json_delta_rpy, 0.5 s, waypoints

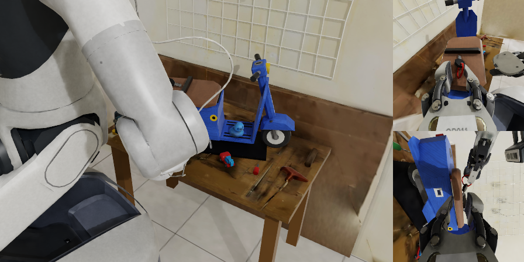R 289 -16 180, 57 82 1, 7 -6 100, 28. L 348 62 220, 72 -64 -27, -68 -72 -12, 27. Camera -219 -780 684, 54 64 -55, 76 -65 0

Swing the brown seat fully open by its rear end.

{"right": {"position": {"x": -0.2, "y": 0.1, "z": 0.0}, "grip": 0.24}, "left": {"position": {"x": 5.7, "y": -3.6, "z": -0.6}, "rotation": {"roll": 0.0, "pitch": -0.2, "yaw": -0.1}}}
